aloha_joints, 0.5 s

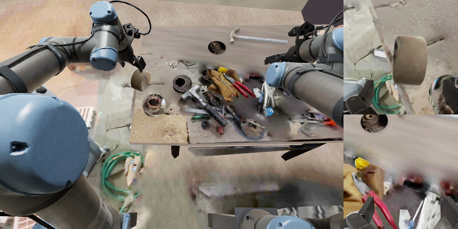R joints -93 -105 -109 -22 98 -11, 655 -457 205, 56 11 -82, 16 -99 -2, 88. L joints -89 -110 -96 -53 86 20, 649 184 168, 20 -7 -98, -35 -94 0, 88. Camera 74 -7 778, 48 1 -88, 1 -100 -1
[-1.552, -1.911, -1.676, -0.920, 1.496, 0.353, 1.00, -1.623, -1.825, -1.909, -0.383, 1.713, -0.185, 1.00]

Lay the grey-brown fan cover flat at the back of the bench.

[-1.566, -1.963, -1.659, -0.893, 1.497, 0.372, 1.00, -1.623, -1.825, -1.908, -0.385, 1.714, -0.185, 1.00]
